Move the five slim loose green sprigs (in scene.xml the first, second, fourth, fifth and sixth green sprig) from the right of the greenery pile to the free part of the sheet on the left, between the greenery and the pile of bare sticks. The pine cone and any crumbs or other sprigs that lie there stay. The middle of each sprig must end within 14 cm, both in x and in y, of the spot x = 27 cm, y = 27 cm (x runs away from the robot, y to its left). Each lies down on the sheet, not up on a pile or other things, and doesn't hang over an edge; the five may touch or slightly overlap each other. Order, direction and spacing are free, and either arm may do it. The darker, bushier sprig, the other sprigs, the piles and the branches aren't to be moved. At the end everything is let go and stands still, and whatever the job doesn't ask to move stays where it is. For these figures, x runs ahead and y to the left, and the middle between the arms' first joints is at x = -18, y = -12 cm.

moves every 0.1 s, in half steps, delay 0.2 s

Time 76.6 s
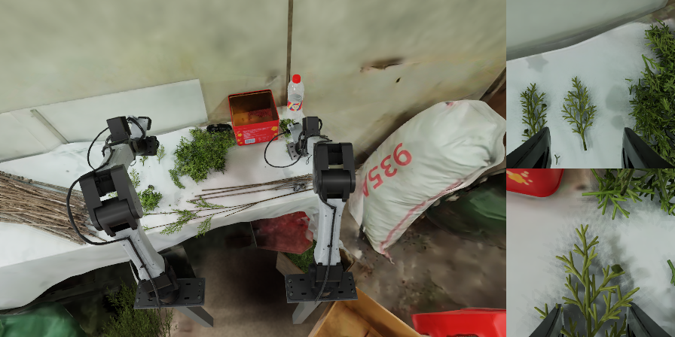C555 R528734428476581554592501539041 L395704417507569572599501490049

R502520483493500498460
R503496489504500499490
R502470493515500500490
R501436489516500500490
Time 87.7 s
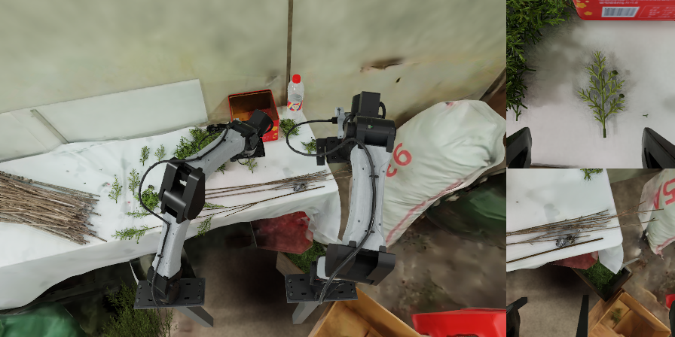C555 R547660364497589546600503501098 L483709405490588547598502517075

L519526501502492501500
L520528499502494501500
L519524501504494501500
L515518502504494501500
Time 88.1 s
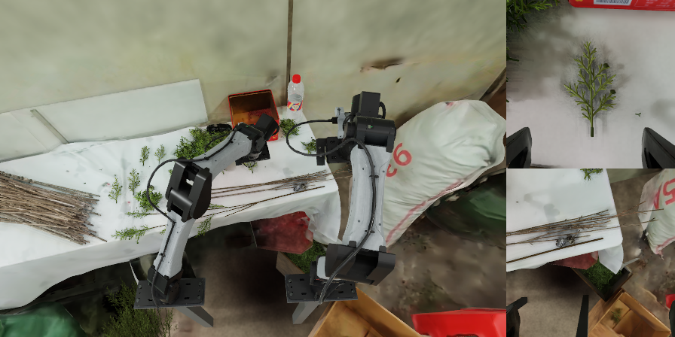C555 R547660364497589546600503501098 L487714405489588546598502521075

L513516503505496503500
L513516503503496503500
L513516503
L513514503
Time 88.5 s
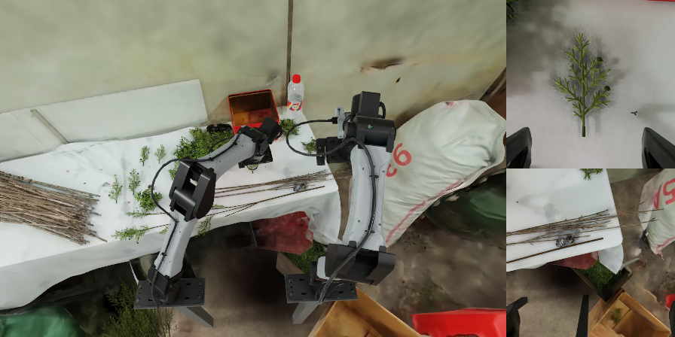C555 R547660364497589546600503501098 L489717404488588545598502521075

L507510502
L505504503504496501500
L503502503504496501500
L503500503504496501500
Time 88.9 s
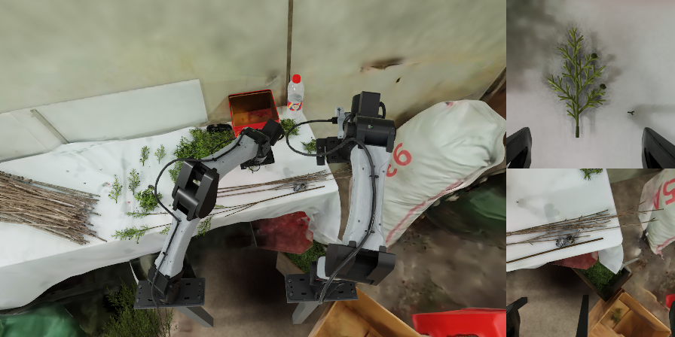C555 R547660364497589546600503501098 L490719404488589545598502522075

L503500503
L503502503
hold
hold
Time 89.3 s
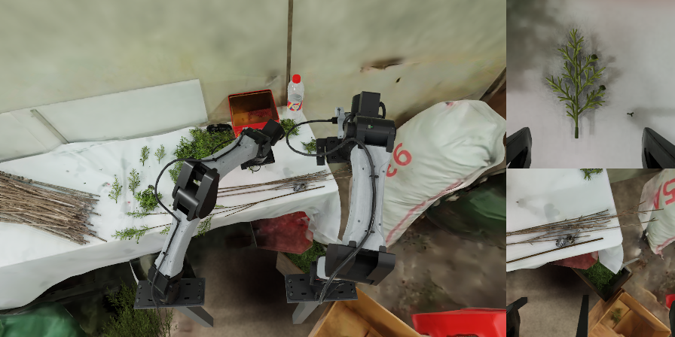C555 R547660364497589546600503501098 L490719404487588546597502523075

hold
hold
hold
hold
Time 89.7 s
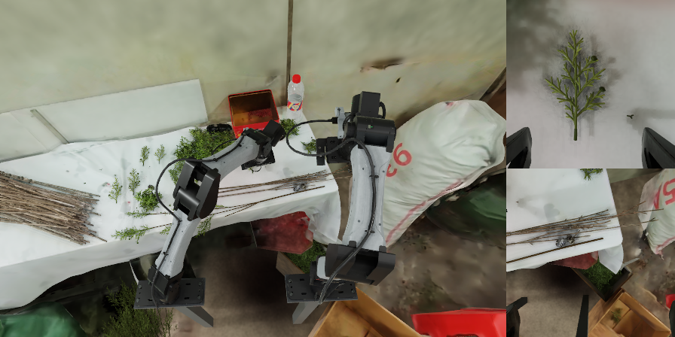C555 R547660364497589546600503501098 L490719405487588546597502524075

hold
L489512513500504500500
L478524528
L469544531497506503500
L457562527493506506500
L457562519491506506500
L464562503487506505500
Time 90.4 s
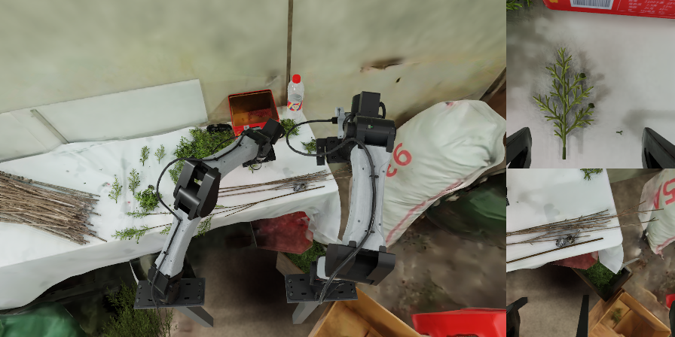C555 R547660364497589546600503501098 L491721411489585552597498523075

L476558494487506505500
L479554491488506503500
L479552489488504503500
L479548489488502503500
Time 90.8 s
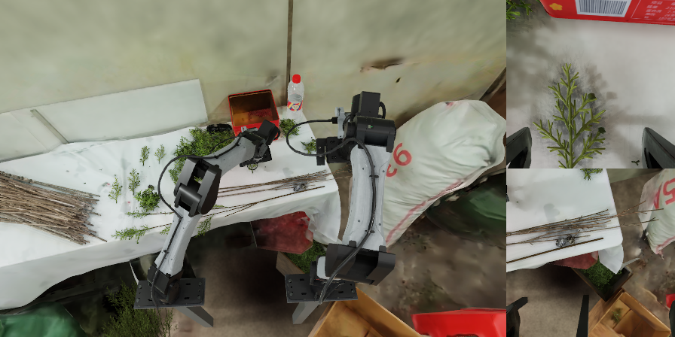C555 R547660364497589546600503501098 L488726413489585551598499522075

L477546489488502503500
L477546489488502503500
L477542489488502503500
L477540489488502503500
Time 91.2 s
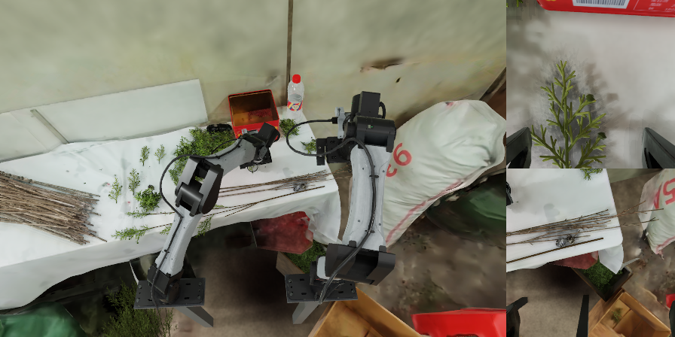C555 R547660364497589546600503501098 L489729413489585551598500521075

L479538489490502502500
L479534489490502502500
L478532487488502503500
L478528487488502503500
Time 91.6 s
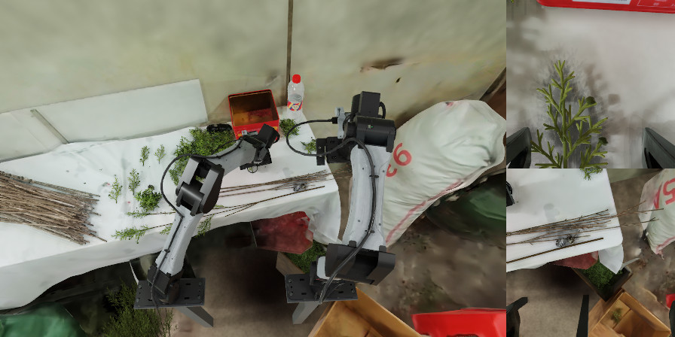C555 R547660364497589546600503501098 L488731414489585551598499521075

L478528487488502503500
L478526487490502502500
L478526487490502502500
L481522490492502502500
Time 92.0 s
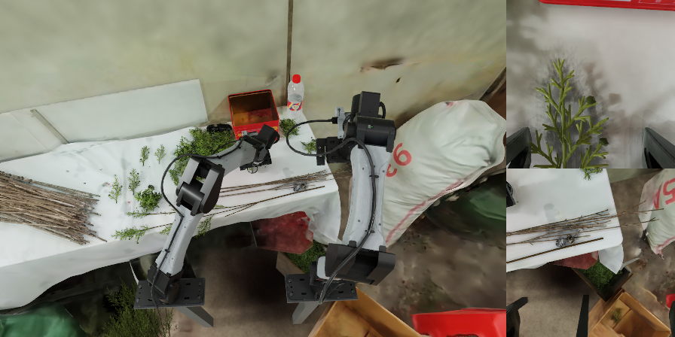C555 R547660364497589546600503501098 L488732413489586551598500521075

L491508496
L493506496
L494506493
L494506493
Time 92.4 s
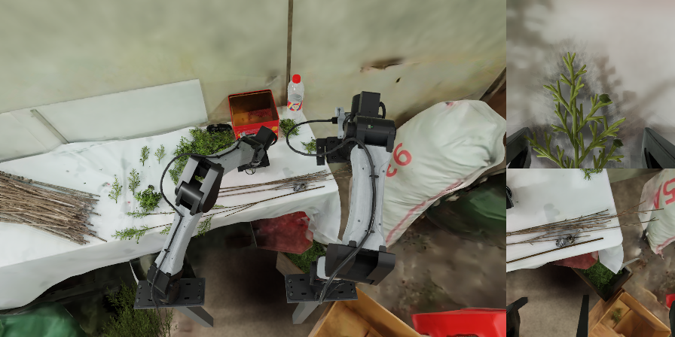C555 R547660364497589546600503501098 L486734413489587549598501520075

L494506493496500501460
L494506493496500501460
L494506493496500501460
L496506493496500501460
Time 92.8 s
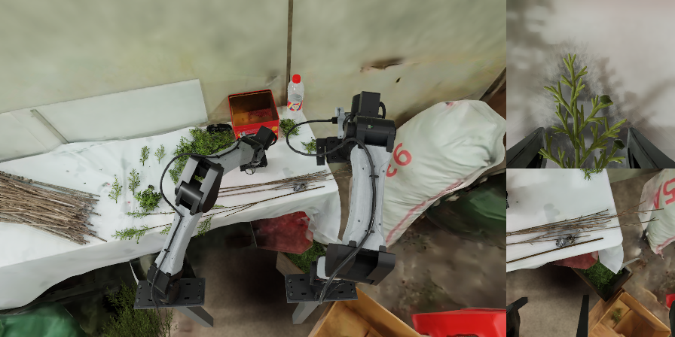C555 R547660364497589546600503501098 L486734413489587549598501520048

L496506493496500501460
L496506493496500501460
L504480507507500496490
L512454522516500492490
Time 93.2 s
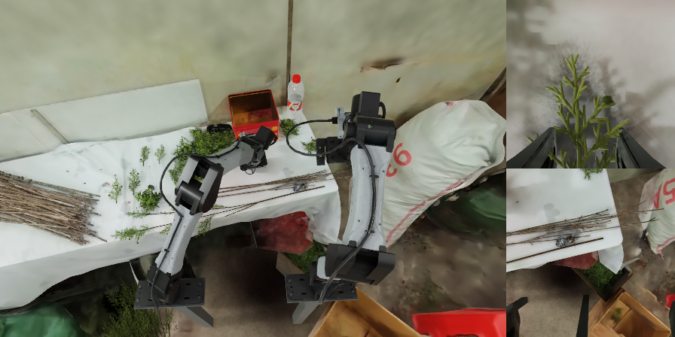C555 R547660364497589546600503501098 L486734413489587549598501520041

L510414522522500488490
L510372522527500485490
L502342508529500484490
L505350511530500486490
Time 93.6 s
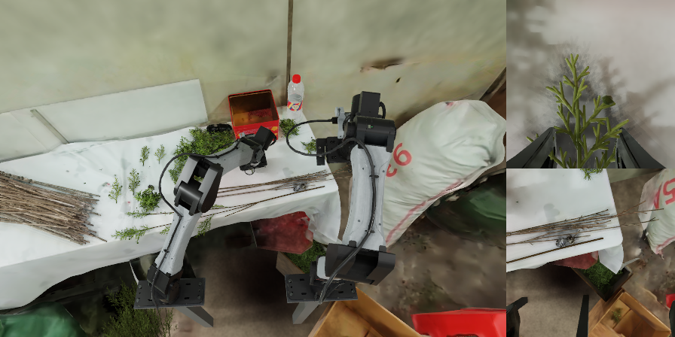C555 R547660364497589546600503501098 L486733413490586549598500520041

L500348498528498487490
L494376491520498491490
L490392486517498494490
L497408497517498494490
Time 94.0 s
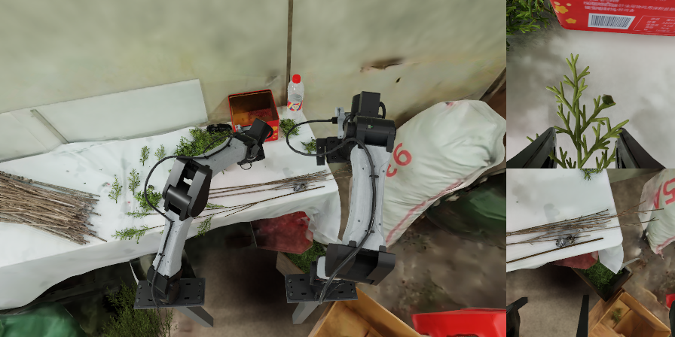C555 R547660364497589546600503501098 L484719411494583555598494519041

L501424504517498494490
L504436509515498494490
L504440509515498496490
L507438511515498494490
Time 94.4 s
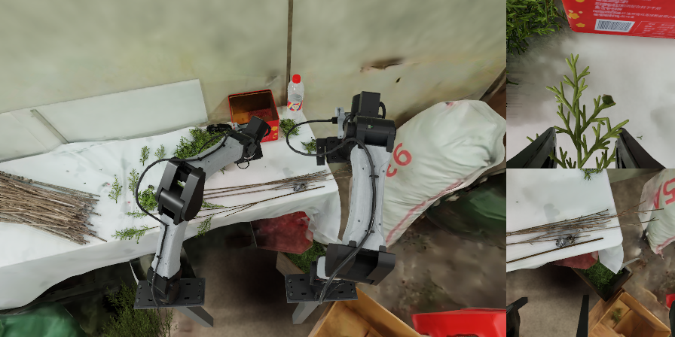C555 R547660364497589546600503501098 L483714409494583556598493519041

L507438511515498494490
L507442511515498496490
L504454509512498497490
L504470509508498498490
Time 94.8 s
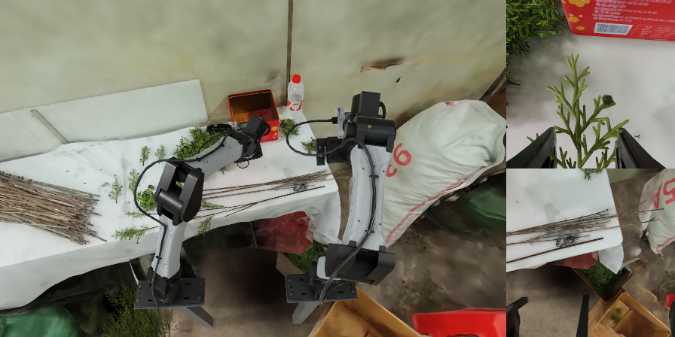C555 R547660364497589546600503501098 L483711409495582557598492519041

L506484509
L505492505
L503498503
hold
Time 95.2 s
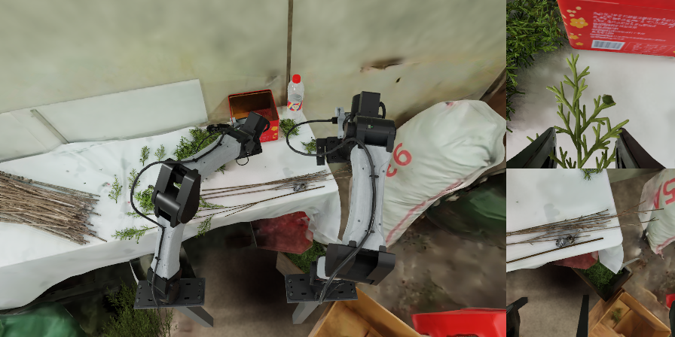C555 R547660364497589546600503501098 L483706410495579561598491520041

hold
L502504500
L500506498
L500506500
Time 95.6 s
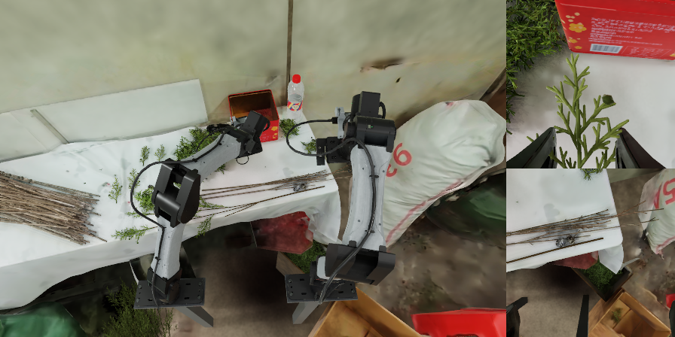C555 R547660364497589546600503501098 L483706411495579561597490520041

L500506500
L502506500
L502506500
L502506500
L500506500
L500506500
L500506500
L502504500
L471498501
L443490502
L446490499
L430486499500504500490
L425484498500508500490
L416488495498510500490
L410490496498510500490
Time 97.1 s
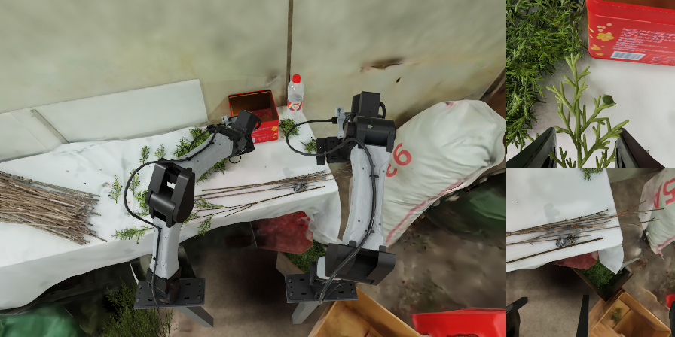C555 R547660364497589546600503501098 L474706412494580560597491522041

L412492494496512501490
L417494492496514501490
L419494492496514501490
L419494492498514500490
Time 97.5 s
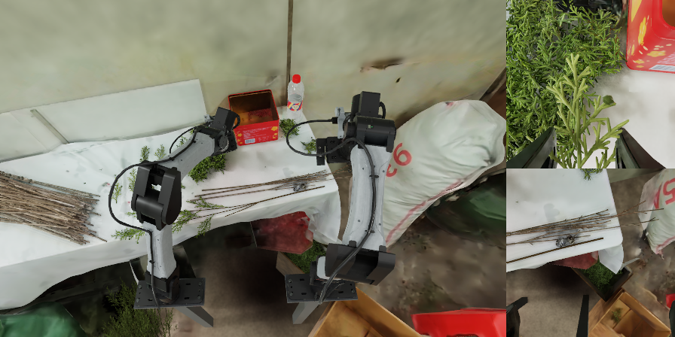C555 R547660364497589546600503501098 L459705413493581559597492522041

L421494491498516500490
L419494492496516501490
L420496494496516501490
L421496491496516501490
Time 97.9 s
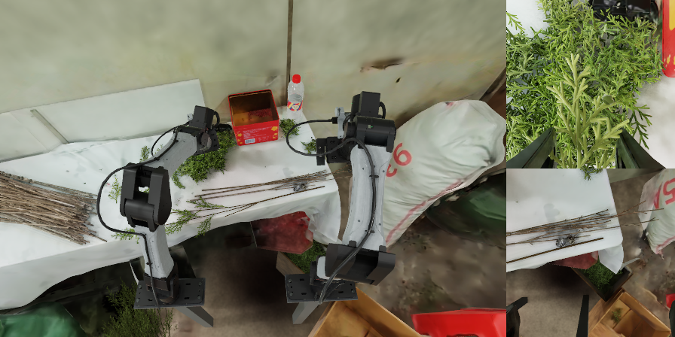C555 R547660364497589546600503501098 L445705413494582557598493520041

L423498489496516501490
L422496487496516501490
L424496486496516501490
L425496488496518501490
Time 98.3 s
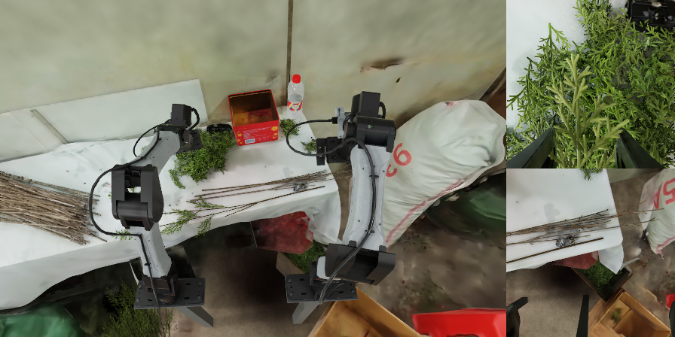C555 R547660364497589546600503501098 L428705415493583556598495519041

L426494492496518501490
L427490496498518500490
L427488504500518500490
L425496507500516500490
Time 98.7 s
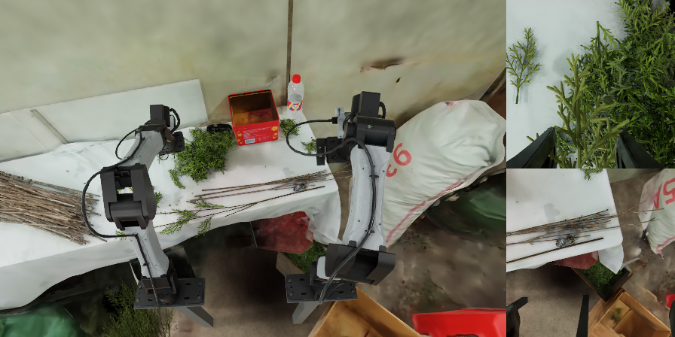C555 R547660364497589546600503501098 L415705413494585553599497516041

L427506506496516501490
L427522506494516500490
L425528507494516500490
L425530507496516499490
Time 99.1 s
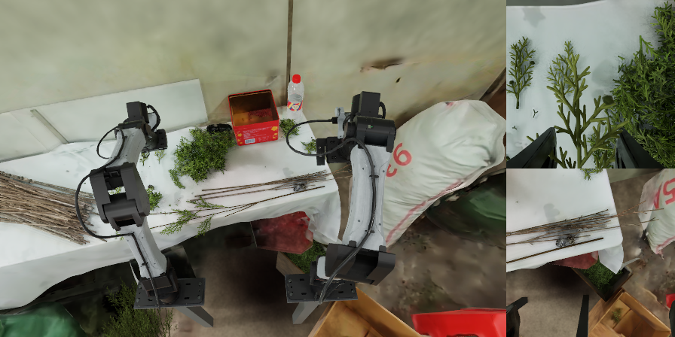C555 R547660364497589546600503501098 L401703414494585553599499514041

L427534506496516499490
L429538506496516499490
L431542505498516499490
L431546505497516497490
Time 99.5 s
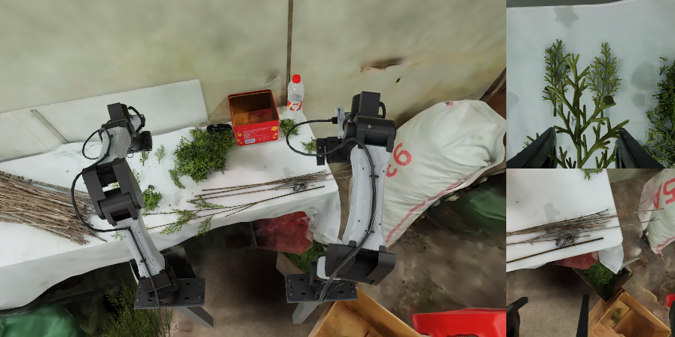C555 R547660364497589546600503501098 L387706414494586550599500511041

L431548505497516497490
L433548505498514499490
L439556503498514499490
L443564504497514497490
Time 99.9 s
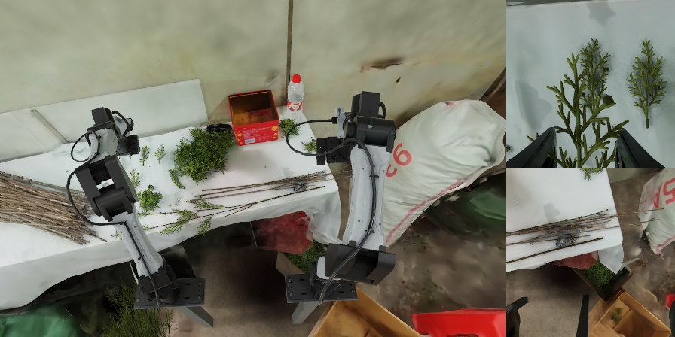C555 R547660364497589546600503501098 L374712415495587549600501509041

L448568505499512496490
L461578502499510496490
L472584503501510496490
L488574503503510495490
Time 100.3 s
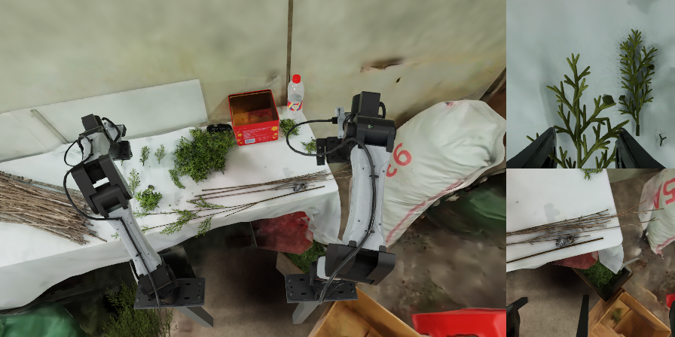C555 R547660364497589546600503501098 L363721415495588547600502506041

L501570498500508494490
L508554490498506492516
L511546487496506491516
L511542487496506491514
